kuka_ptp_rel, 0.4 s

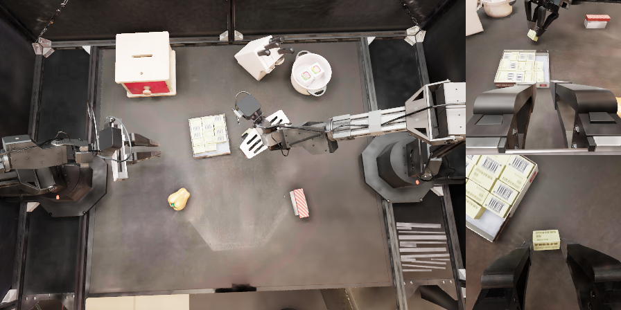R joints -6 13 27 -33 32 69, 109 -46 43, 32 33 -89, 66 -75 -5, 30. L joints 22 -43 81 53 -16 -42, 55 205 123, 10 -90 -43, -99 -11 1, 13. Camera -146 15 917, 22 -1 -98, -4 -100 0

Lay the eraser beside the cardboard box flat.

R: PTP_REL {A1 7.56, A2 1.51, A3 5.18, A4 -32.80, A5 6.59, A6 42.72}
R: GRIP(19.2)
L: GRIP(14.0)
